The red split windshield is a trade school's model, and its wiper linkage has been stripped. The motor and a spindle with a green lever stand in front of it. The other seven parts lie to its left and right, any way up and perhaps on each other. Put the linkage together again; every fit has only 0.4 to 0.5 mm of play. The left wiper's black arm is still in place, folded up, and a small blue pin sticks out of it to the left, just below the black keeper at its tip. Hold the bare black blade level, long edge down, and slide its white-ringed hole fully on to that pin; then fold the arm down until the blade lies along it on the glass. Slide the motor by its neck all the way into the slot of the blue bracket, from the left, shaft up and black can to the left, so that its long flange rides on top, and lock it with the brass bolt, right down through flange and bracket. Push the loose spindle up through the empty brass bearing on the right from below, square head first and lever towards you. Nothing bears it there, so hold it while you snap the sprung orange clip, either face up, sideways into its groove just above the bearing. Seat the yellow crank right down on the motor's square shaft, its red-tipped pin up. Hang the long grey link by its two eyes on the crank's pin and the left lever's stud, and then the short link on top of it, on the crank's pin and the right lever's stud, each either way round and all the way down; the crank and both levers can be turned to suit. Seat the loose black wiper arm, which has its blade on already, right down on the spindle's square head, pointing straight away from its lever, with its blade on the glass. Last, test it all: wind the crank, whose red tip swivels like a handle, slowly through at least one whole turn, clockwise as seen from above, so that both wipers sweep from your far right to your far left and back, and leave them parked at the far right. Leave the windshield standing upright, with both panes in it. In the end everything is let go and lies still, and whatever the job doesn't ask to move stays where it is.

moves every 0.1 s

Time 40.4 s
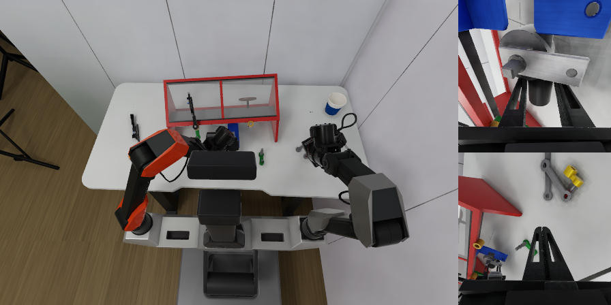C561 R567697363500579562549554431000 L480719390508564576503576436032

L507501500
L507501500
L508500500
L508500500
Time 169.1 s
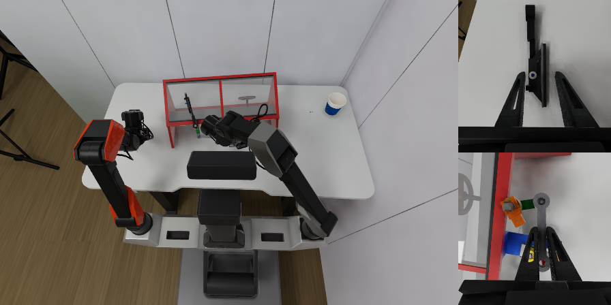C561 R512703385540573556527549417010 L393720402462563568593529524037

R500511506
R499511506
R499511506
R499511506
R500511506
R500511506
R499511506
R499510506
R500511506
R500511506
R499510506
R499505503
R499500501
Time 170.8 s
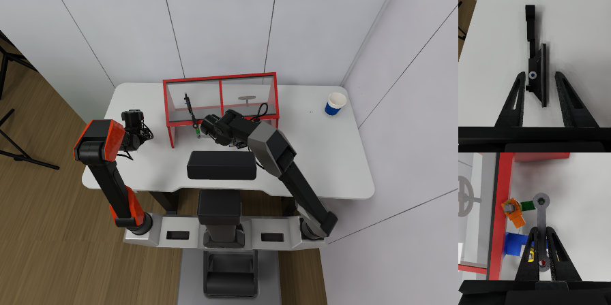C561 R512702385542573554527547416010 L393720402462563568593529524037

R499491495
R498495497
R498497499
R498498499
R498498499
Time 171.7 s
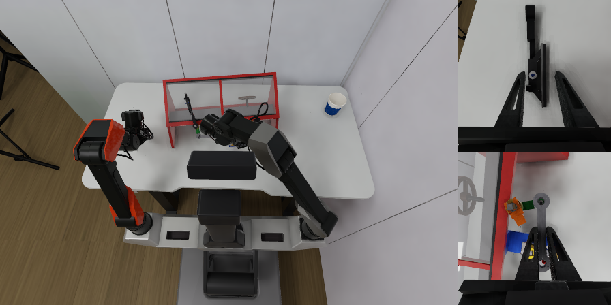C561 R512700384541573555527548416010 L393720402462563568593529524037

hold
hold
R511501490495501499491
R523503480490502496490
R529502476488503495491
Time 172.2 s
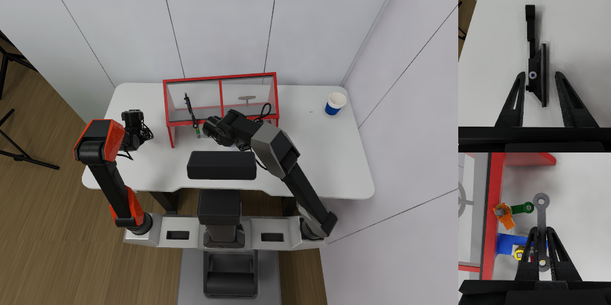C561 R516700378543576548527540412011 L393720402462563568593529524037

R528510479487504495491
R529518482486505494490
R523517487488504494490
R521521489488504495491
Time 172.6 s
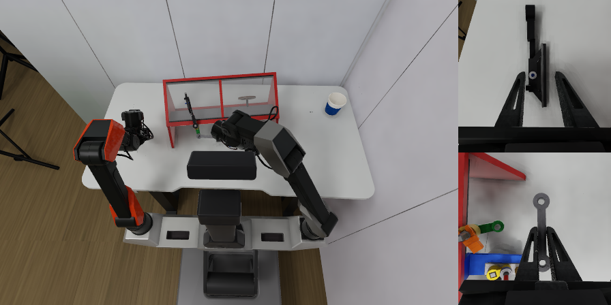C561 R525705371549581533524523406011 L393720402462563568593529524037

R522527489487505496490
R521526490488505496490
R519524491489505496490
R516521490490505497490
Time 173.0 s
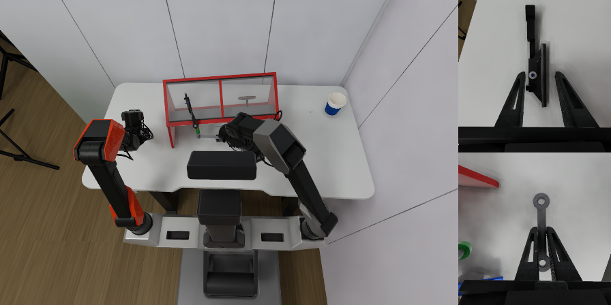C561 R531714367554583517519508402011 L393720402462563568593529524037

R515519491491504497490
R513516493493503498490
R509511496495503499491
R506510498497502499490
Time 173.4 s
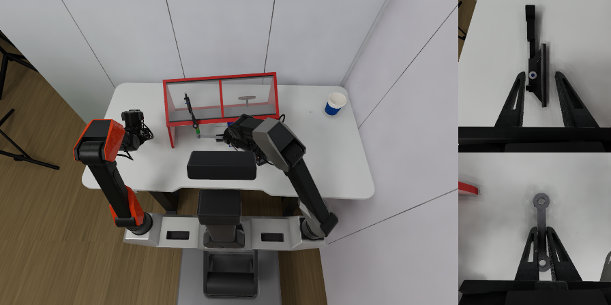C561 R535718365555583508515500401011 L393720402462563568593529524037

R504510499
R503511499
R503511499
R502509499
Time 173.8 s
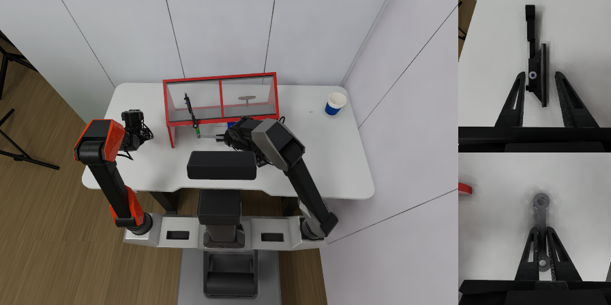C561 R535721364556583508515499401011 L393720402462563568593529524037

R502509499
R502509499
R502508499
R502505499
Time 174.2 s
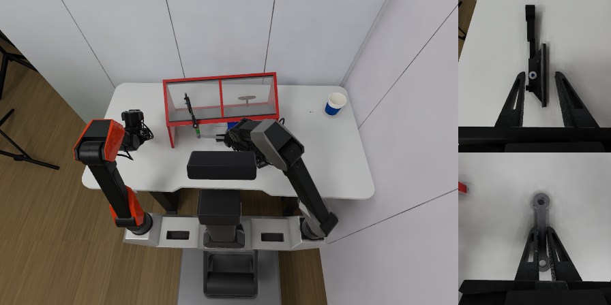C561 R535724364556583508515499401011 L393720402462563568593529524037

R501503500
R501502500
R501502500
R501502500
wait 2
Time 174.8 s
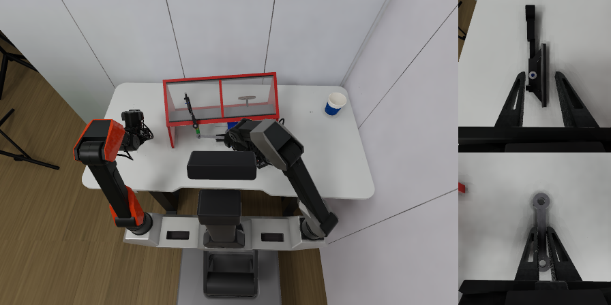C561 R536724364556583507515499401011 L393720402462563568593529524037

R501501500500500500514
R500501500500500500513
R500500500499500500511
hold
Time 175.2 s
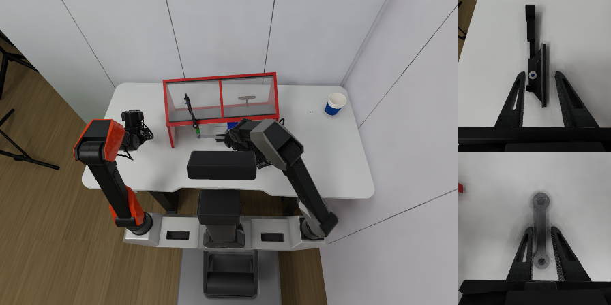C561 R536725364556583507515498401023 L393720402462563568593529524037

hold
hold
hold
R492488498
R484478497501500502500
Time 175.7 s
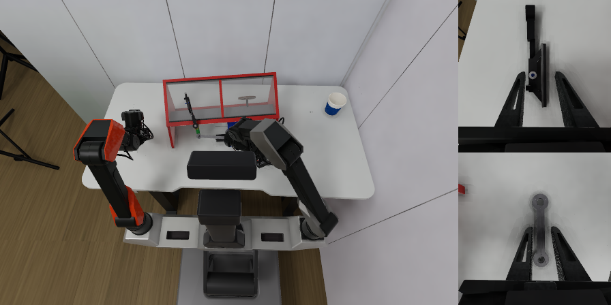C561 R535722364556582505514497401023 L393720402462563568593529524037

R487485499501499506500
R495496499501498509500
R501500499501500506500
R503500499
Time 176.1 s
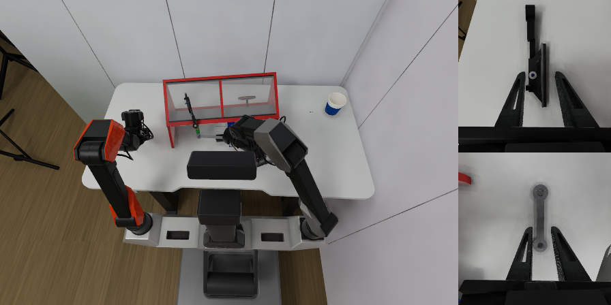C561 R532719363549587508516500401023 L393720402462563568593529524037

hold
hold
hold
hold
hold
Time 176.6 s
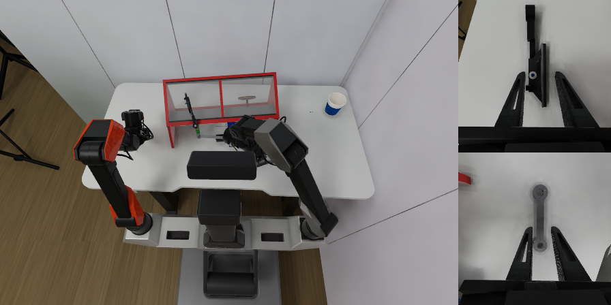C561 R532720363549587508516500401023 L393720402462563568593529524037

hold
hold
R503504501
R505508502499501500500
R506509501
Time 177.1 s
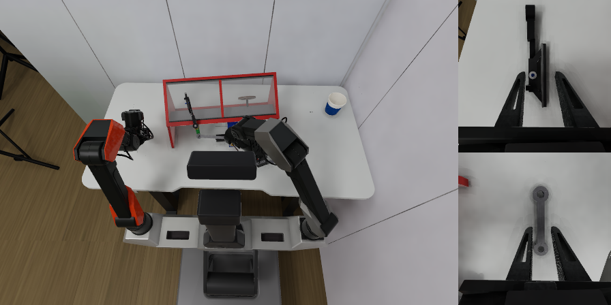C561 R533721364549587507515500401023 L393720402462563568593529524037

R504508501
R503507500
R503506500
R504506501
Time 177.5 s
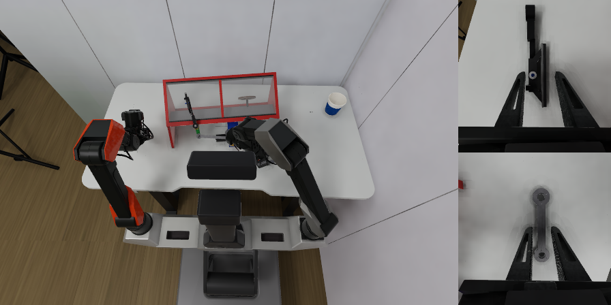C561 R534724364549587506514500401023 L393720402462563568593529524037

R505507501
R504505500
R502502500
hold
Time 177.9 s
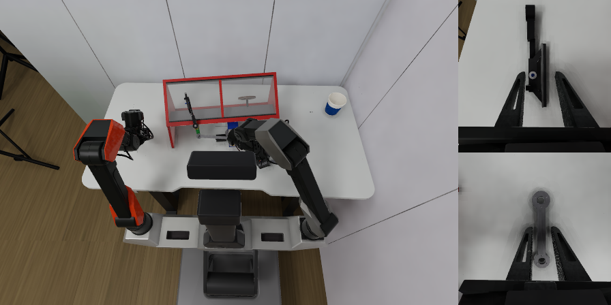C561 R535725364549587506514499401023 L393720402462563568593529524037

hold
hold
R500500500500501499477
R500500500500501499477
R500501500500500500490
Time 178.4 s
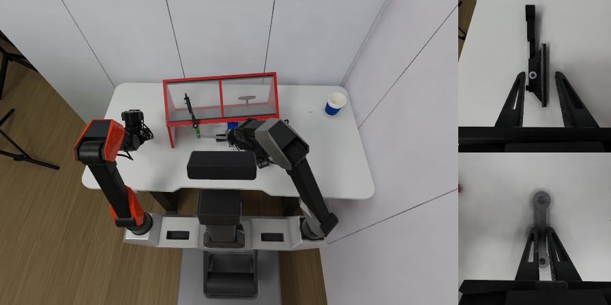C561 R536725364549587506514499401010 L393720402462563568593529524037

R500501500500500500491
R500500500500500500491
R500500500500500500491
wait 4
R498487501502500500491
R496473501 L499500500
R486466507509498501491
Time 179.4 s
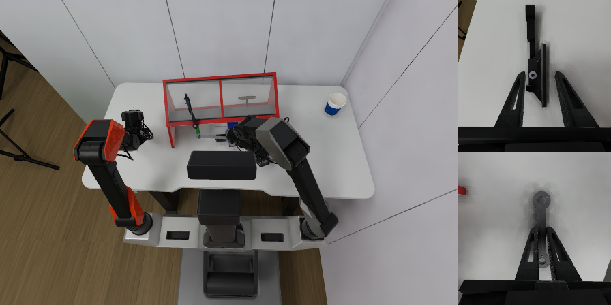C561 R536722364550586505513498401010 L393720402462563568593529524037

R478465512516495501491
R480476508512495501491
R479478507512495501491
R476475511515496501491
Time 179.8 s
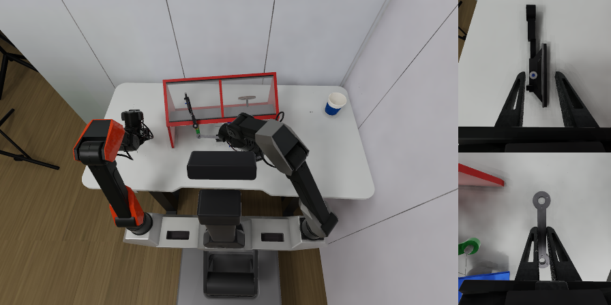C561 R529712369550583523518516403010 L393720401462563567592529524037

R479480508512496501491
R478481510511495501491
R478480515512496501491
R477481515512496502491
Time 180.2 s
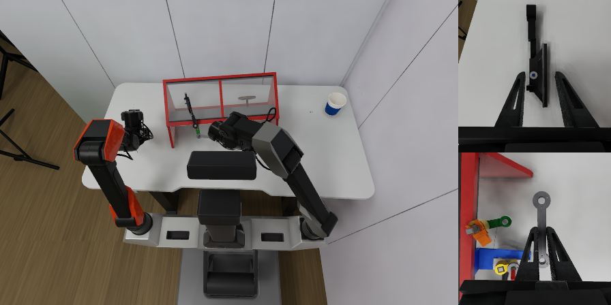C561 R520703375547577542524534409010 L392720401462563567592529524037

R480484514510496501491
R484487512509497500491
R486489511508497501491
R487491508506498501491
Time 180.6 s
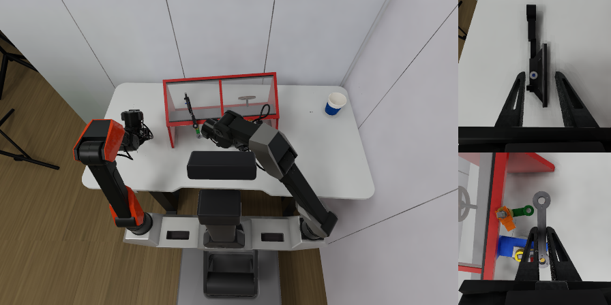C561 R515699379546572552527544414010 L392720401462563567592529524037

R489492507505498501491
R491494506504498500491
R495495503503499500491
R497499502
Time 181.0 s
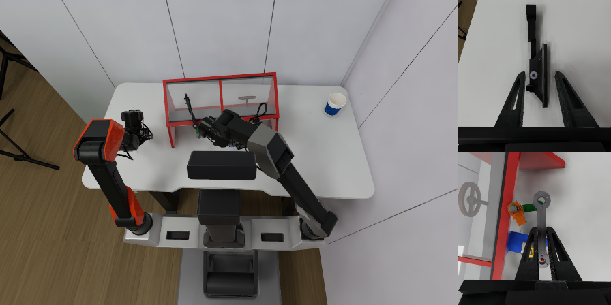C561 R513697382545570555528548417011 L392720401462563567592529524037

R498502503
R499505504
R500506504
R500504502
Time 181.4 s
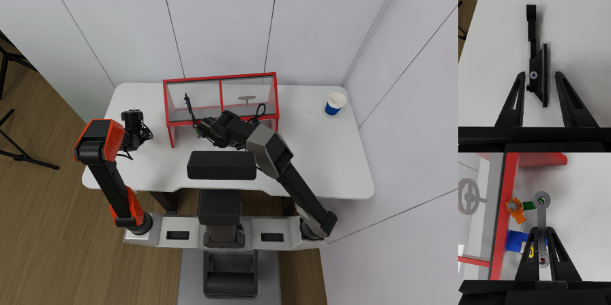C561 R512699383545570556528548417011 L392720401462563567592529524037

R501501502
hold
R501498501
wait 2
R500500501
R500502502
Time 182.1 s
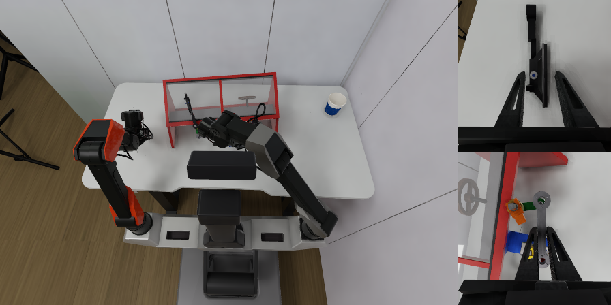C561 R512699383545570556528548417011 L392720401462563567592529524037

R500503502
R501504502
R500505503
R500505503
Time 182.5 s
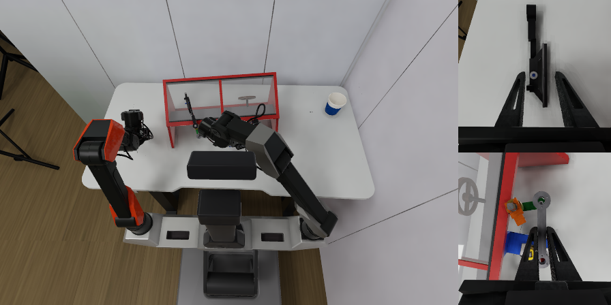C561 R512700384545570556529548417011 L392720401462563567592529524037

R499506504
R498508504
R499508504
R500507503
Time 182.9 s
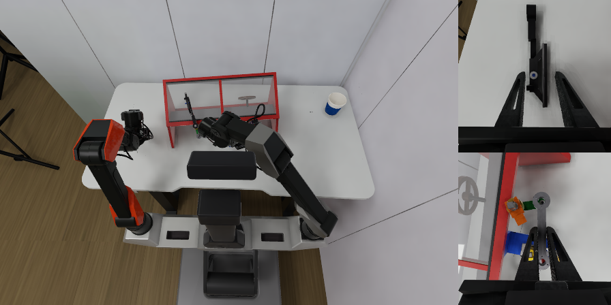C561 R512701384544569557529549418011 L392720401462563567592529524037

R500506502
R500505502
R500505502
R500505501
R500504501
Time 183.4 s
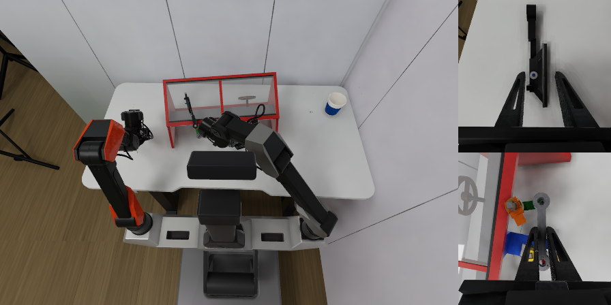C561 R512702385544569557529549418010 L392720401462563567592529524037

R500503501
R500502500
hold
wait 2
R500490493500499500491
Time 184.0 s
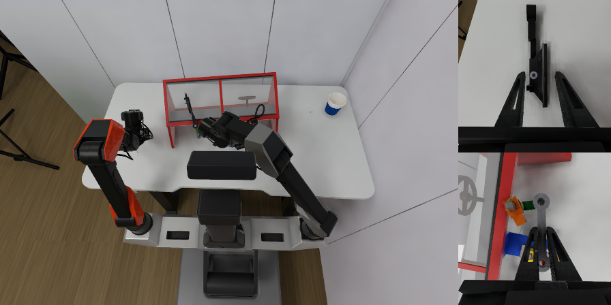C561 R512702385545569556529549417011 L392720401462563567592529524037

R499480487499498500491
R497481484495492498491
R493485485491486498491
R494490486490485497491
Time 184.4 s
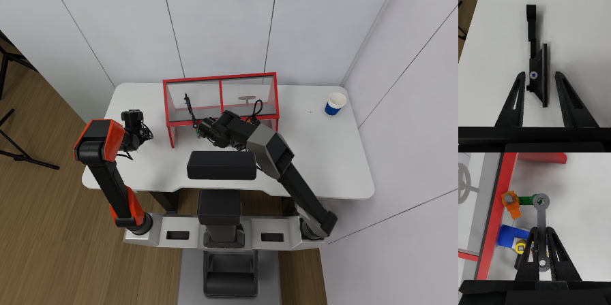C561 R511700381543573554538539416010 L392720401462563567592529524037

R495492487491485497491
R494494486490485497491
R494493486491485497491
R494492487491484497491
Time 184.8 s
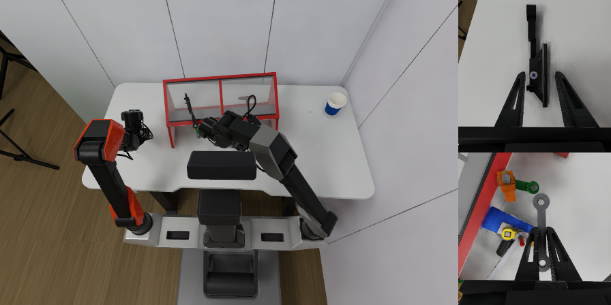C561 R510700377537579550557523421011 L392720401462563567592529524037

R494492486491484498491
R495492487492484499491
R495492487492483498491
R497492488492483498491
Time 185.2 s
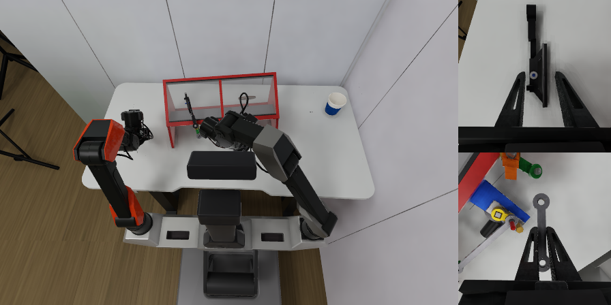C561 R508700372529585544577508436011 L392720401462563567592529524037

R497492489493484499491
R498492489493484500491
R498491490493483500491
R499491491494483499491
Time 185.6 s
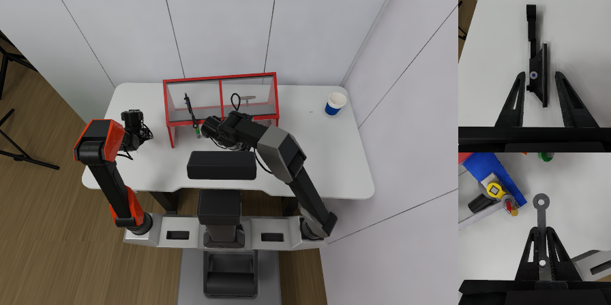C561 R506700368521590539590498456011 L392720401462563567592529524037

R500491492494483500491
R501492493494483501491
R503491494495483501491
R504490494496483501491
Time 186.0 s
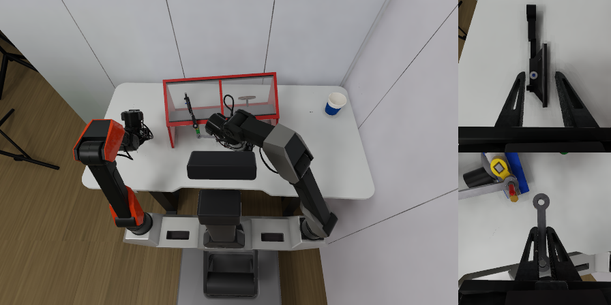C561 R507699366512593534598494481011 L392720401462563567592529524037

R504491495496482501491
R504491496496482502491
R505491497497483502491
R506490498498482503491
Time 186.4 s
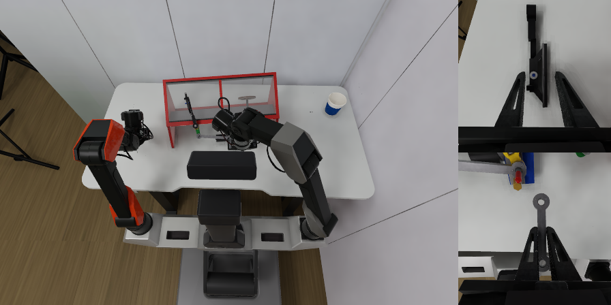C561 R508699365503596529600494508011 L392720401462563567592529524037

R506490498498482503491
R507490498499483503491
R507490498500482504491
R507490498501482504491
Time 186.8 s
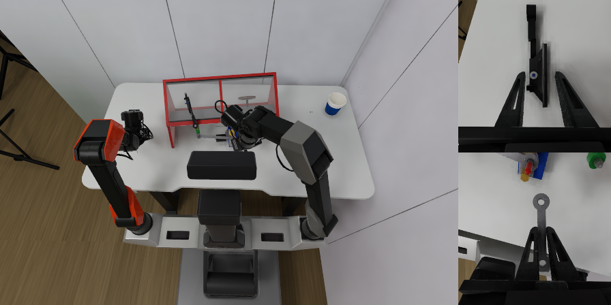C561 R510697365493596525594498534010 L392720401462563567592529524037

R507490498502482504491
R506490497502482504491
R507490497502482503491
R507490498504482504491
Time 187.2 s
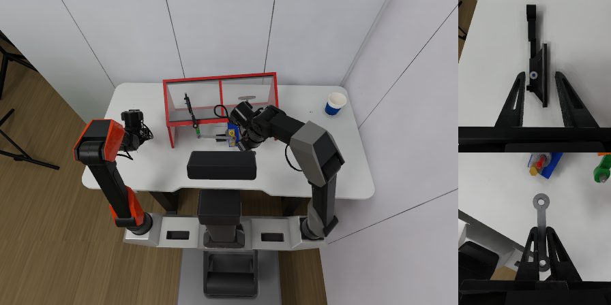C561 R512696364484596523583501555010 L392720401462563567592529524037

R506490498504483504491
R507490497504483504491
R506490497505482504491
R506490498506483504491
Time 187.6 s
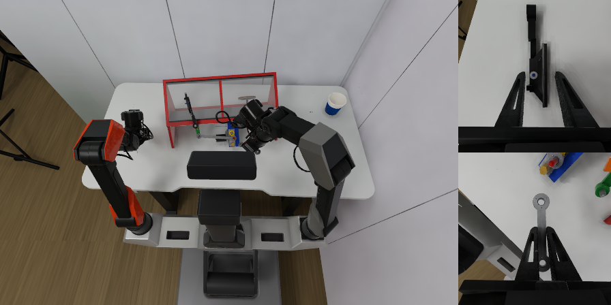C561 R514695364473594521563501577010 L392720401462563567592529524037

R504491498507483504491
R503492499507483504491
R502493500507483504491
R501494502508483504491
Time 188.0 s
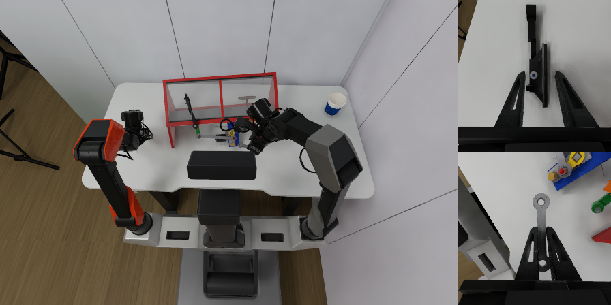C561 R515694364463591521542496591010 L392720401462563567592529524037

R500496503508483504491
R499498504508484504491
R498499506509484504491
R497499507509484503491
